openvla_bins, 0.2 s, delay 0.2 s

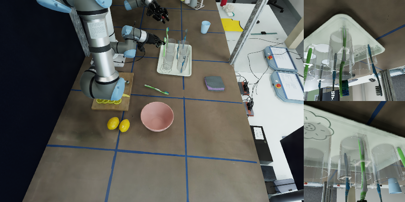R 87 -429 1297, 81 5 58, -30 -81 50, 6. L 111 -631 1377, 63 77 4, 72 -61 34, 42. Camera 985, 1 -57 -82

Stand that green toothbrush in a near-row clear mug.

128 129 129 128 128 128 0 128 128 128 128 128 128 122
